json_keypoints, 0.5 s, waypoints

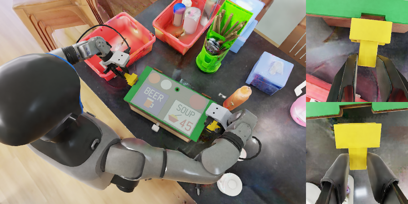R 242 -348 94, 0 19 -98, 98 -21 -4, 20. L 289 68 98, -4 -61 -79, -100 3 3, 20. Camera -4 -202 809, 31 15 -94, 43 -90 -1
{"right": {"points": [241.4, -370.0, 212.0, 222.1, -343.5, 94.8, 261.2, -351.9, 93.3]}, "left": {"points": [293.7, 141.1, 193.2, 268.6, 68.8, 98.6, 308.9, 67.7, 97.3]}}

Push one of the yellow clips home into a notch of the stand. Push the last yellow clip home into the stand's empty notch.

{"right": {"points": [242.1, -367.9, 211.0, 230.7, -343.2, 93.5, 253.9, -347.9, 92.7]}, "left": {"points": [292.8, 138.4, 192.7, 275.1, 67.0, 97.2, 299.6, 66.1, 96.4]}}
